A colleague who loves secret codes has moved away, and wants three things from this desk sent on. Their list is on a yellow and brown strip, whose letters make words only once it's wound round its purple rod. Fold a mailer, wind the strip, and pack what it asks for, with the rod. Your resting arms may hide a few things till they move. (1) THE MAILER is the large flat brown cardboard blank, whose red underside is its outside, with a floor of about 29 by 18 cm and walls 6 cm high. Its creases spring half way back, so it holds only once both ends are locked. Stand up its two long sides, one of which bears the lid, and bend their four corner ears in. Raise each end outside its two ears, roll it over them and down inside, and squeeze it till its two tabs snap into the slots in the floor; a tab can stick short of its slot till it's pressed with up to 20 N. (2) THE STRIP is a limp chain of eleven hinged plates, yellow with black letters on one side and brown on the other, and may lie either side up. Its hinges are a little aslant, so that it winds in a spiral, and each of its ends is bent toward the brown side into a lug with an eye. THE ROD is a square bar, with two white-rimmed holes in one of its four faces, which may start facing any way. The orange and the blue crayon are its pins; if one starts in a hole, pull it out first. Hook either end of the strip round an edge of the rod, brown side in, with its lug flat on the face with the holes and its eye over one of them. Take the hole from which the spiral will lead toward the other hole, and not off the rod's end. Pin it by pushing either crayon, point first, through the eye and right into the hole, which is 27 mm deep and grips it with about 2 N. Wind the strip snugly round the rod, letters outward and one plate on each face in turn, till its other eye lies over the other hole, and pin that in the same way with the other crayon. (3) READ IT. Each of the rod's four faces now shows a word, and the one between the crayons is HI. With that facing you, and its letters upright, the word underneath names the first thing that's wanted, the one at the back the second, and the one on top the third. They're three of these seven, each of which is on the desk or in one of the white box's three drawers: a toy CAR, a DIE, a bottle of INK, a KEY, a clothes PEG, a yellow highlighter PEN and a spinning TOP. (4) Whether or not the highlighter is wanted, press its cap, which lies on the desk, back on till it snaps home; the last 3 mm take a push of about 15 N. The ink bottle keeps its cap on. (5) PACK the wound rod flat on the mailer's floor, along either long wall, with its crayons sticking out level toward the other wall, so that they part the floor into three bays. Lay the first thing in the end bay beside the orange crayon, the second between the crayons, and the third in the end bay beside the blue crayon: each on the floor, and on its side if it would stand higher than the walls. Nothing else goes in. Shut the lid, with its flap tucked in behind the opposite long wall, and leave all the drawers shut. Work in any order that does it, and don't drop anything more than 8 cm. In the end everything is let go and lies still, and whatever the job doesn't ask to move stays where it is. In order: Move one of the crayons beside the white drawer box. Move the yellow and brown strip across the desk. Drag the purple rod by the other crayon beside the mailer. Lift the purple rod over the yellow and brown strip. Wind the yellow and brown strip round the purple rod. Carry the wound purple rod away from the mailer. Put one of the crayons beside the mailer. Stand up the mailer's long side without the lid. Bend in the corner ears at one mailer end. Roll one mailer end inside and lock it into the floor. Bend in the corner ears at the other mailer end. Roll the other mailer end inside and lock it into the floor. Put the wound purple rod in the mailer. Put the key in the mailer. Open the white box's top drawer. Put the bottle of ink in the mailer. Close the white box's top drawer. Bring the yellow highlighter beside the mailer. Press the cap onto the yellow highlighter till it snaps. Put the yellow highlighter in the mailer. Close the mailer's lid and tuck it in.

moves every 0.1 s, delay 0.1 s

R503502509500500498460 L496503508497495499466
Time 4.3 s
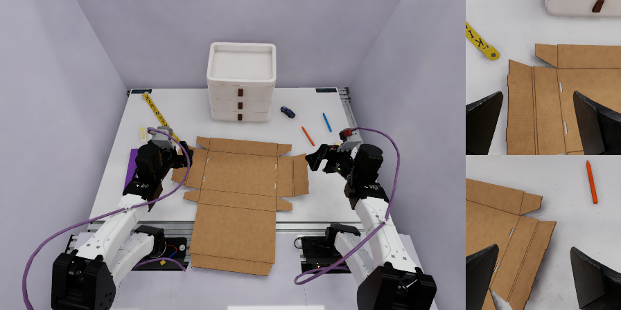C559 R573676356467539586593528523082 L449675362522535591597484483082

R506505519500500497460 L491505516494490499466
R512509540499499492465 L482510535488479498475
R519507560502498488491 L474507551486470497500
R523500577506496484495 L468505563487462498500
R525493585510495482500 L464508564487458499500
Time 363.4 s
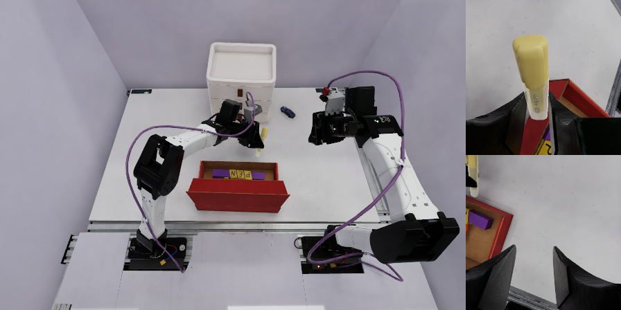C559 R568655363470572563593508536042 L523687374581556516554440440024

R505492506512491495500 L452500508455454520490
R503495505508494497500 L452503506458453521490
R502495503506496498500 L452508504458452522490
R502495503506497499500 L451517504460450524490
R503496502505498499500 L451527504460449525490
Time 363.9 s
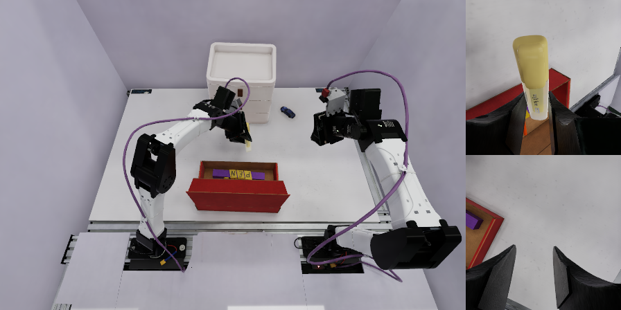C559 R568654364468569565590502543042 L510682378557580521581441505024

R502496502504499500500 L455542501461449528490
R501496501503499500500 L459550498462449531490
R500497501 L468556496466449535490
L474558493469450538490
L479556489477464531490
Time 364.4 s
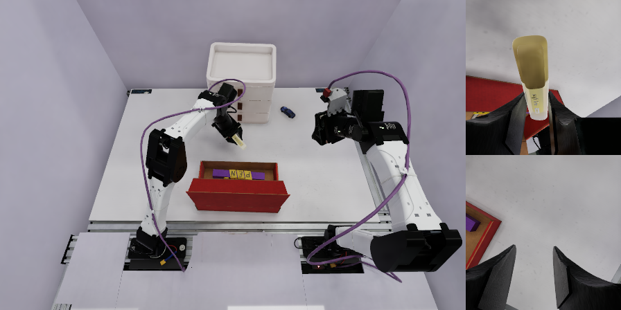C559 R569653365467566567590500544042 L502693382524597510574475563024

L482553485484477523490
L481541484490488515490
L483531491495493510490
L485526497497495508490
L488521500499497506490
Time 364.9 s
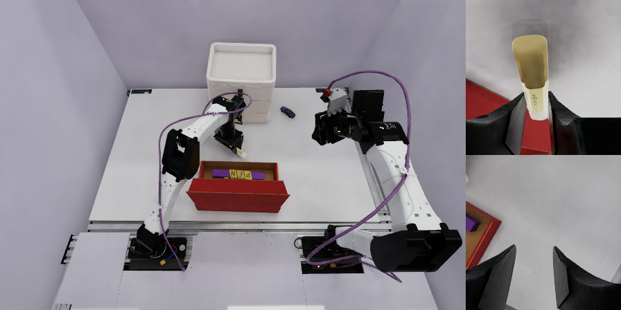C559 R569653365467566567590500544042 L500708378504600497560500580024

L490517502500498505490
L490518500499498505490
L489515500499498505515
L489513500499499505515
L489512499499499505514
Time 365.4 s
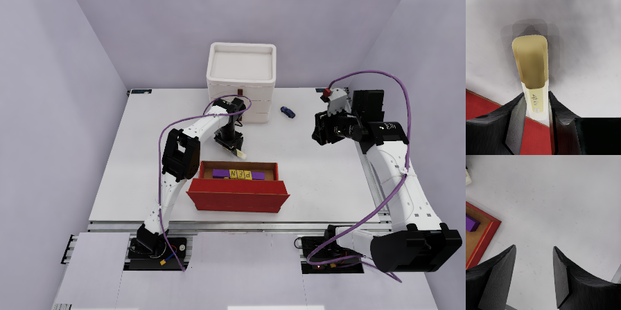C559 R569653365467566567590500544042 L500710379504600498559499581030

L489511499499499505500
L488511498498499505500
L488510498498499505500
L489509498498499505500
L491508498498499504500
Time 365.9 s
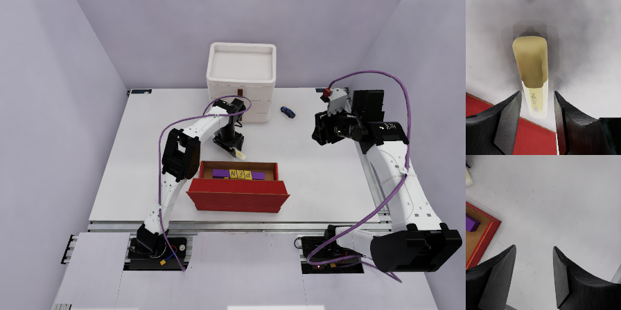C559 R569653365467566567590500544042 L500711379503600498559500581037

L493506498498499503500
L495506497498499502500
L497505497
L499505497
L499504497
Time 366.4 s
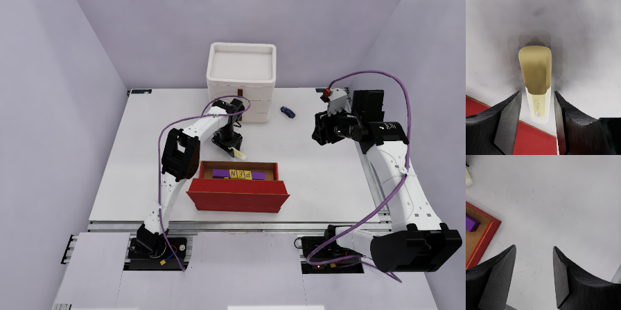C559 R569653365467567567590500544042 L498712380501600499558501581037

L499504498
L499504498
L499504498
L500504498
R491504502498497499515 L499495498
R481509504497494499515 L499486498
R460519509493488497511 L499472498
R442526513490483496500 L500457499
R431529517489482494500 L499439500506514494500
